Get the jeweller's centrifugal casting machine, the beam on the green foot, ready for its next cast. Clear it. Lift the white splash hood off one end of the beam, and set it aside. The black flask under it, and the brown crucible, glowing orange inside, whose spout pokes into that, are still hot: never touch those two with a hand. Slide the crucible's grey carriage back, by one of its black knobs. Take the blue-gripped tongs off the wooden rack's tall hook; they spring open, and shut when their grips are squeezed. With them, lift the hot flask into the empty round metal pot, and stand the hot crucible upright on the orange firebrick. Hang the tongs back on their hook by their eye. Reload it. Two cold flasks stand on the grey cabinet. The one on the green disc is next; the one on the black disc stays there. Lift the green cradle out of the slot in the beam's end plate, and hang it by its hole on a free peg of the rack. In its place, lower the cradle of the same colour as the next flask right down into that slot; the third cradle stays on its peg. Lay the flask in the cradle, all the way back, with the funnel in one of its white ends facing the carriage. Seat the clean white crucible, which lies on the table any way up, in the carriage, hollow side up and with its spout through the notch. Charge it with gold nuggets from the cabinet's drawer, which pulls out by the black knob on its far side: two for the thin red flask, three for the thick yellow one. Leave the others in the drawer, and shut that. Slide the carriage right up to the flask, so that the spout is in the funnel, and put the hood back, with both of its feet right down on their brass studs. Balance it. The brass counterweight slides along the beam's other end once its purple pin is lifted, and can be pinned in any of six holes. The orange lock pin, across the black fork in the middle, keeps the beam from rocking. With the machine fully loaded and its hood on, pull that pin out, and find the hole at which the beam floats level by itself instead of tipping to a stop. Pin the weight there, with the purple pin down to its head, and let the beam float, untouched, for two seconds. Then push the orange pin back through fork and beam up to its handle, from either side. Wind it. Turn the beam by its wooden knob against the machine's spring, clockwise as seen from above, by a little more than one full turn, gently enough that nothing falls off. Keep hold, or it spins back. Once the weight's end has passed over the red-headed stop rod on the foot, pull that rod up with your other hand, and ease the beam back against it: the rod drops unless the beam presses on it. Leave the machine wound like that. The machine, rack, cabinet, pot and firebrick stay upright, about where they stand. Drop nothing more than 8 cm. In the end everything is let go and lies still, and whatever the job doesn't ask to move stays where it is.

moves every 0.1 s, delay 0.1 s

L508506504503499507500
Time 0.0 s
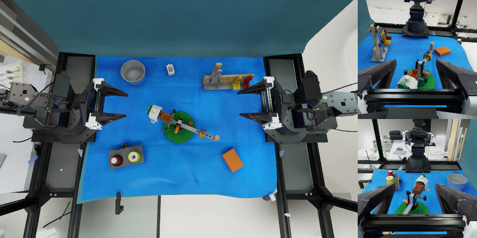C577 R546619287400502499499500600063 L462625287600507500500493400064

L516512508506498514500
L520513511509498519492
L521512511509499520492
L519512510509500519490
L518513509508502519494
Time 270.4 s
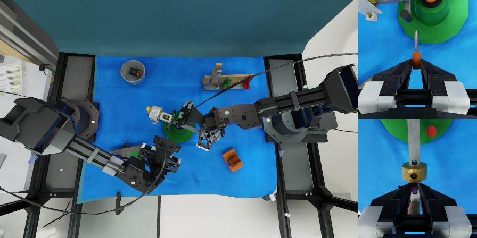C577 R529668271500600494539505592011 L487675260512580559591514462012

R497483500497500495491
R496482499496500495491
R497487499497500497491
R498491500
R497494502
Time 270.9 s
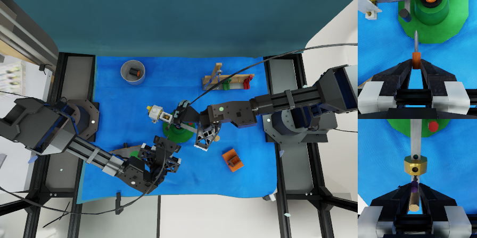C577 R529663270508599491539505592011 L487675260512580559591514462012

R495495503
R494495505
R494495505
R495496505
R496497504
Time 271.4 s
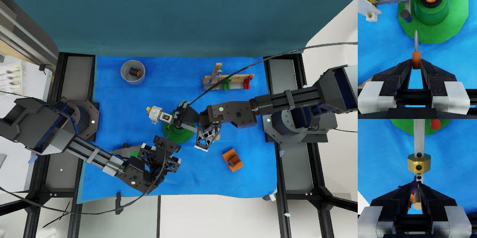C577 R529663270508599491539506592011 L487675260512580559591514462012

R498498504
R498498503
R499499502
hold
hold
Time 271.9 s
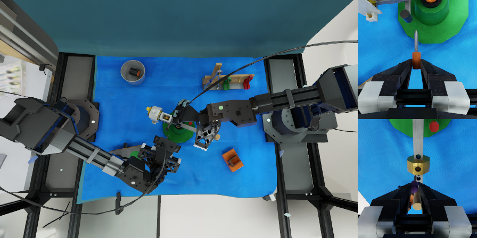C577 R528662271507599490539506592011 L487675260512580559591514462012

hold
R504499499
R508500498501500501491
R508505499502500503491
R505510500502500505491
R504509497502500504491
R504509497502500503491
R505509496502500502491
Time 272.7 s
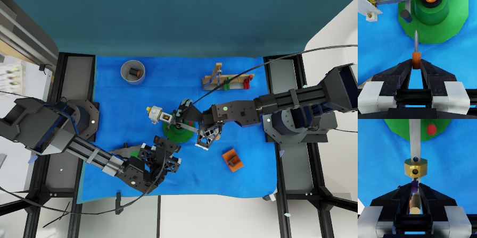C577 R529665272501600493539506592011 L487675260512580559591514462012

R505510497502499503491
R503507496
R504505497
R504503497
R504502496
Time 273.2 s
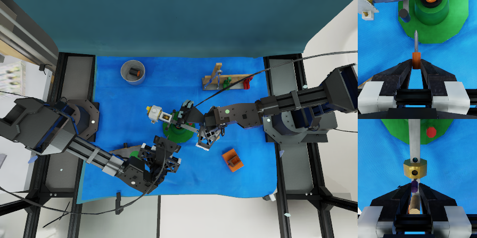C577 R529667272497600495539506592011 L487675260512580559591514462012

R505502496
R504503497
R503505497
R502506498
R502506497
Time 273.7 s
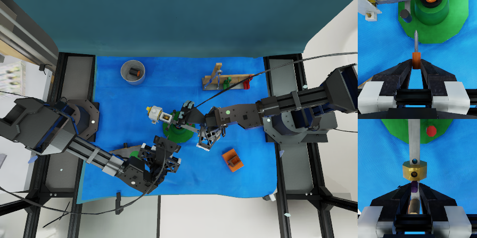C577 R529668271497600495539506592011 L487675260512580559591514462012

R503506498
R502504498
R502504498
R502504498
R503504498
R502504498
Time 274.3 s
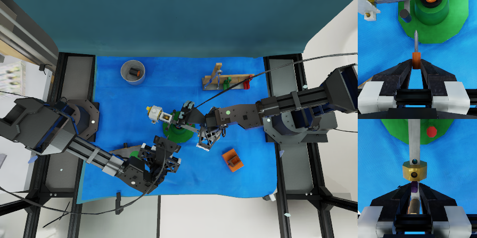C577 R529668271496600495539506592011 L487675260512580559591514462012

R502503498
R501502498
R501502499
R502502499
R502501499
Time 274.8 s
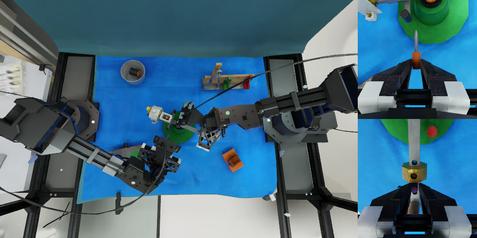C577 R529669271497600495539506592011 L487675260512580559591514462012

R502501499
R501500498
R500495500498500495491
R499490500496500492491
R498484501496501492491
R497479500496500494491
R496476500497500497491
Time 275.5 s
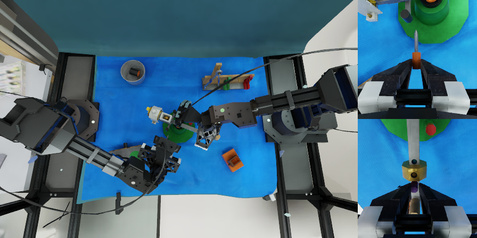C577 R529666272506600492540505592011 L487675260512580559591514462012

R496475500498500498491
R493480502
R488484504
R486488507499501503491
R486493509500501503491
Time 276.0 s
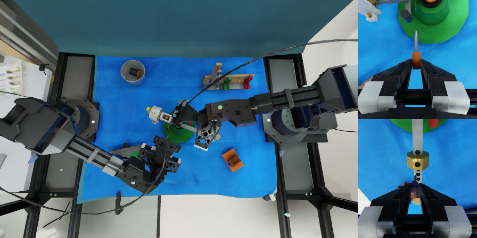C577 R529660270511599490539505592011 L487675260512580559591514462012

R485495511500501503491
R485495512500501503491
R486494512500501504491
R489493511500502504491
R491494509500502503491
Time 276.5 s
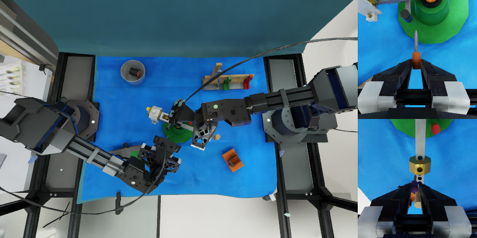C577 R526661271511599490538505592011 L487675260512580559591514462012

R491494509500502503491
R491493509500502503491
R492494509501502503491
R494495508501501503491
R496497505
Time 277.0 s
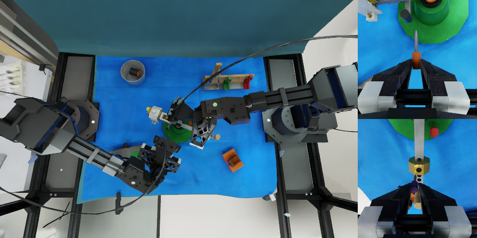C577 R525660272510599490539506592011 L487675260512580559591514462012

R497497502
R499497500
hold
R499498500
R500498500
hold
R498498502
R496498504501499501491
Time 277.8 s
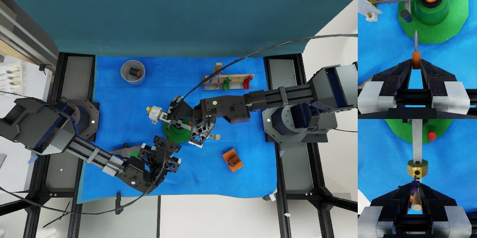C577 R524659273508599490539506592011 L487675260512580559591514462012

R496499505
R497500504
R499501502
R500502501
R501502501
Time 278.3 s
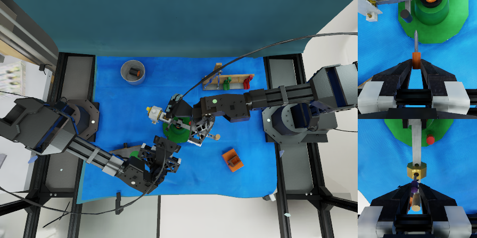C577 R523658274507599491538506592011 L487675260512580559591514462012

R500502501
hold
hold
R501503500
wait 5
R501503500
R502506499
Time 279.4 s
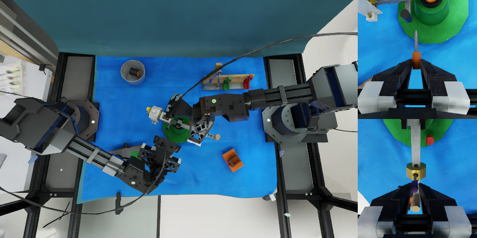C577 R522659274507599491539506592011 L487675260512580559591514462012

R502507500
R503509500
R503510499
R504510499
R503507499
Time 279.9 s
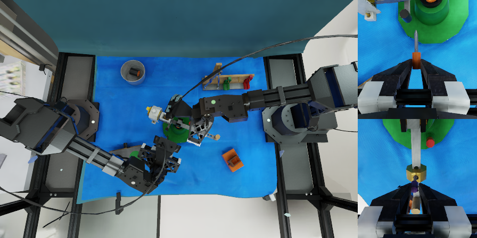C577 R522661274506599491539506592011 L487675260512580559591514462012

R503505500
R503503500
R503503500
R504504500
R503502499
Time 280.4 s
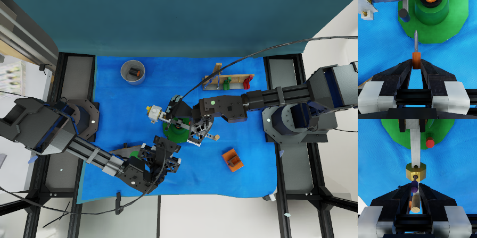C577 R523662274507599491539506592011 L487675260512580559591514462012

R502501500
hold
hold
hold
hold
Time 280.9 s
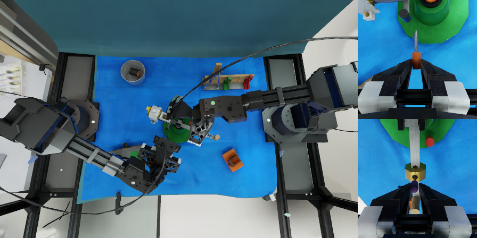C577 R523663274507599491539506592011 L487675260512580559591514462012

hold
hold
hold
hold
R504499498
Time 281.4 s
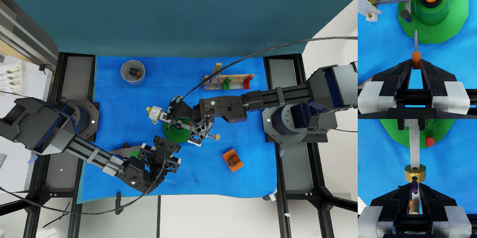C577 R523663274507599491539506592011 L487675260512580559591514462012

R508499496
R511498495501500501491
R512497495
R508497496
R507498497
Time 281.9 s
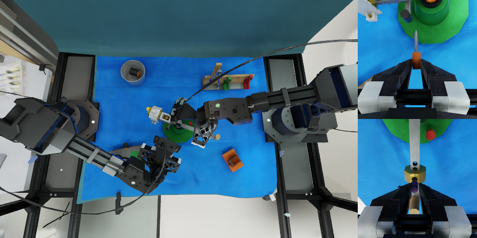C577 R527663273507599492538505592011 L487675260512580559591514462012

R507498497
R509497497
R506498497
R507498497
R507498497
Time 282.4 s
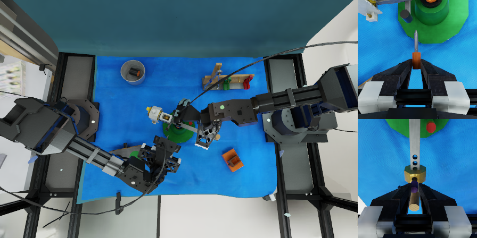C577 R529663272507599492538505592011 L487675260512580559591514462012

R506498497
R503498499
R501498499
hold
R501498500
R501498499
R501498499
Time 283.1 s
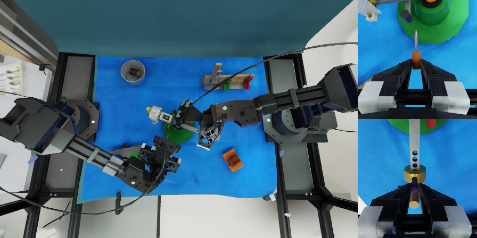C577 R531663271506599492538505592011 L487675260512580559591514462012

hold
hold
R500504499501500502491
R500510499502500504491
R499509500502500504491
R499509500502500504491
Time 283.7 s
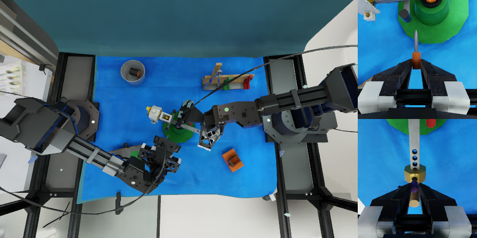C577 R531665271503600493538505592011 L487675260512580559591514462012

R498508500502500504491
R498509500502500504491
R498507500502500503491
R499504500
R499502500
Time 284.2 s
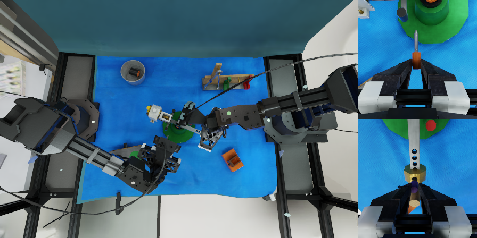C577 R531667271499600496539504592011 L487675260512580559591514462012

R498503500
R498504500
R498506501
R497507501
R498507500
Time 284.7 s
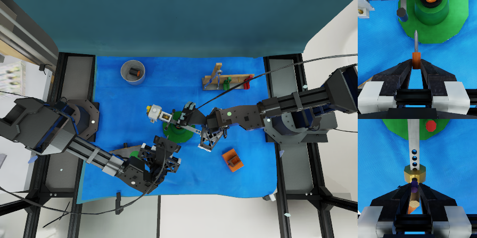C577 R531668271499600496538504592011 L487675260512580559591514462012

R498506501
R498505500
R498505500
R498505500
R498504500
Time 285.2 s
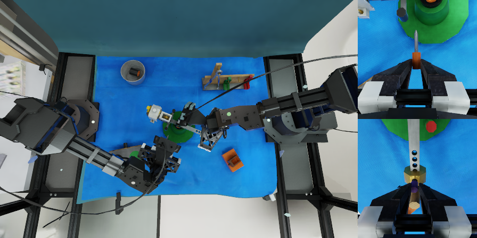C577 R531669271498600496538504592011 L487675260512580559591514462012

R499502500
hold
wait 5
R499502500
R498505501
R498504501
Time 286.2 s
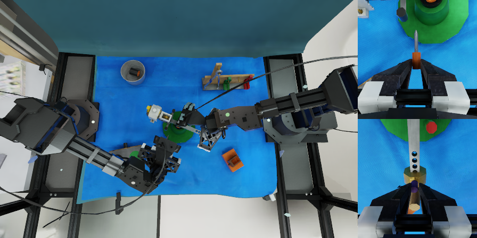C577 R530670271499600496538504592011 L487675260512580559591514462012

R499502500
R500501501500500501519
R499500501500500501519
R500501500500500501514
R502501501
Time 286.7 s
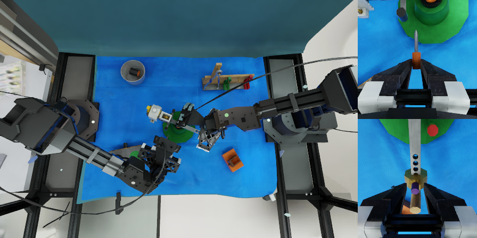C577 R529670271498600496538505592027 L487675260512580559591514462012

hold
hold
hold
R501488499500500494500
R502478499500499489500
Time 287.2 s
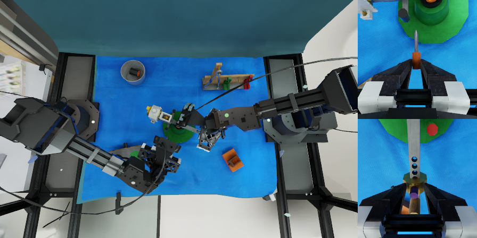C577 R530670271500600496538503592028 L487675260512580559591514462012

R500481499500500491500
R498491499499500496500
R497498499
R497499499
R497499501
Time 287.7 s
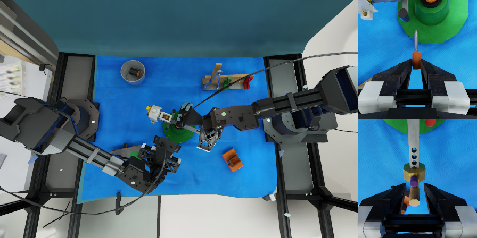C577 R531666271508600496538500593028 L487675260512580559591514462012

R497499500
R497499500
hold
hold
hold
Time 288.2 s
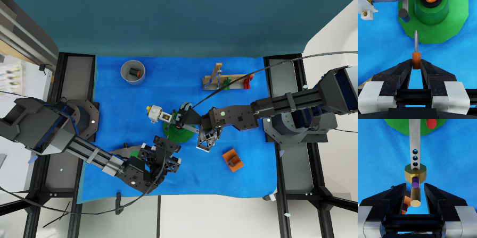C577 R531665271508600496538501592028 L487675260512580559591514462012

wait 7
R502486500501496503500
R504471499501493506500
R503471498501494506500
R503479496501490510500
R505487494501485513500
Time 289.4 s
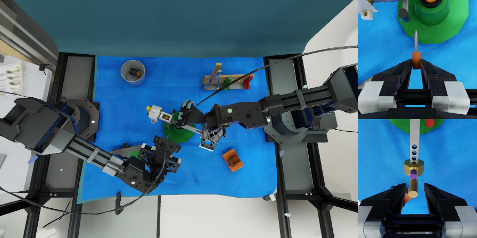C577 R531659271503600497533502595028 L487675260512580559591514462012

R509494493501483515505
R510497494502483516505
R510499494502483515505
R510499494502482515500
R510501494501482515500
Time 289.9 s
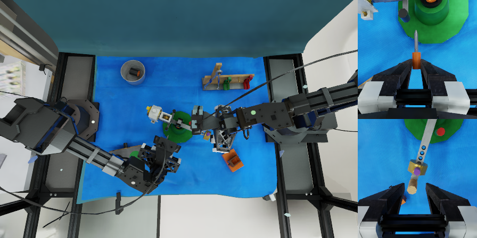C577 R534656269480598496504504600034 L487675260512580559591514462012

R511501494501483515500
R509502495501487512505 L508500506
R507502495501490508505 L514500510
R505502496501493506500 L517500512
R505503496500495504500 L517501513
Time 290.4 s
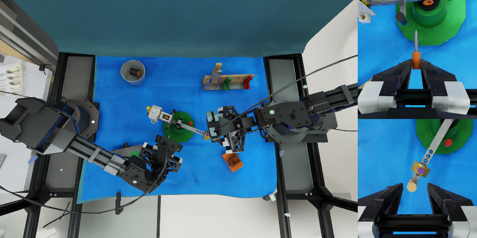C577 R536656268464593492485502599038 L490675261512580558591514462012

R505503496500496503500 L514500510
R504503497500496502500 L512501508
R504503497500496502500 L511500507
R504502497500497502500 L511501507
R504503497500498502500 L510500507
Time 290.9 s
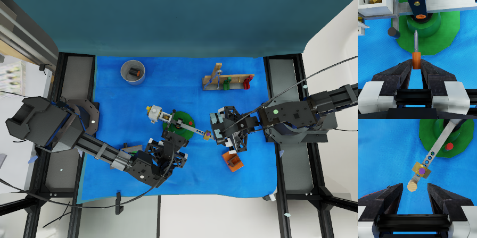C577 R536656268461592491480501598038 L494675264512580558591514462012

R504503497500497502500 L510501508
R504503497 L508500506
R504503497 L506500504
R503504498 L503501502
R503503498 L503500502
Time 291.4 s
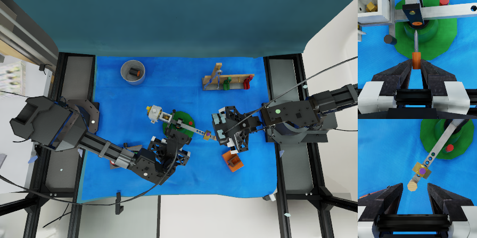C577 R537656268459591490478501598038 L496675266512580558591514462012

R502503498 L503501502
R501501498 L503501502
R501501499 L502501501
L502500501
hold
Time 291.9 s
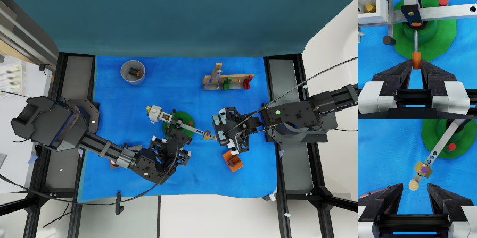C577 R537656267459591490477501597038 L496675266512580558591514462012

hold
hold
hold
hold
L501499501499500501490
L502499504
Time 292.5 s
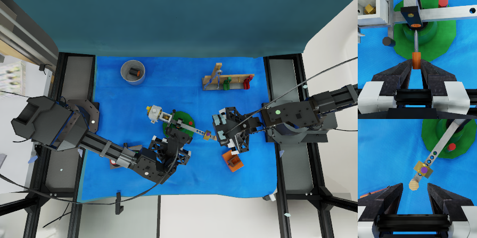C577 R537656267459591490477501597038 L497675266512580558591514462012

L501500504
L501500503
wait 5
L499501499
L499502499500501500490
hold
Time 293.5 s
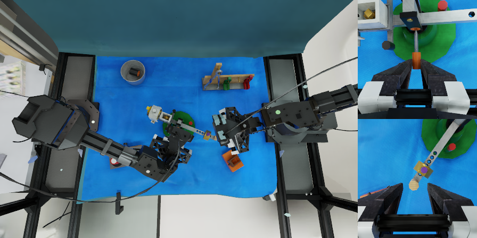C577 R537656267459591490477501597038 L497675268512581558591514462012

L498501501
L498501501
L498501501
L498501501
hold
hold
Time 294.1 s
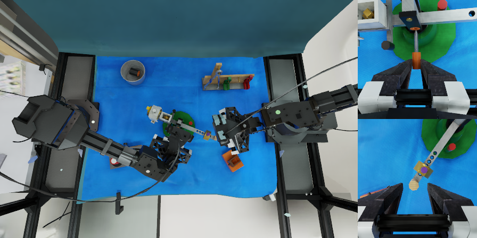C577 R537656267459591490477501597038 L497675268512581558591514461012

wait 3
L501499502
L502499504
L503498507
L503499509
L504499512
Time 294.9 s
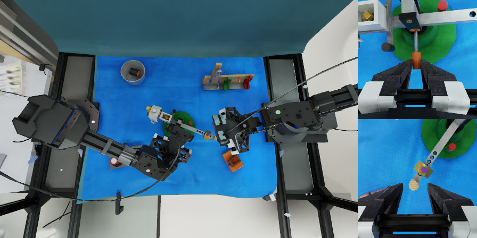C577 R537656267459591490477501597038 L497675269512581558591515461012

L505498514
L506499517
L507499518
L506500517
L505499513
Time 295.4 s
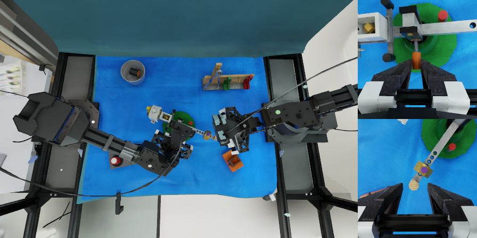C577 R537656267459591490477501597038 L499675273512581558591515461012

L503500510
L504499509
L503499508
L501499506
L501499504
